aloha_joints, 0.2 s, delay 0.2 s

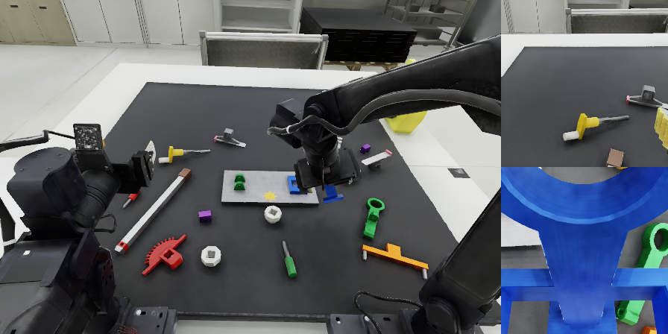R joints 41 95 59 -52 30 34, 275 -144 109, 35 -36 -86, 2 -92 39, 80. L joints 9 1 0 -2 7 0, 245 273 214, 100 -1 -4, -1 -100 1, 88. Camera -155 38 522, 76 -1 -65, 2 -100 4
[0.152, 0.017, 0.005, -0.037, 0.116, 0.007, 1.00, 0.721, 1.655, 1.037, -0.913, 0.516, 0.600, 0.90]

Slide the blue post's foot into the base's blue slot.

[0.152, 0.017, 0.005, -0.037, 0.116, 0.007, 1.00, 0.596, 1.740, 1.181, -1.002, 0.237, 0.180, 0.44]
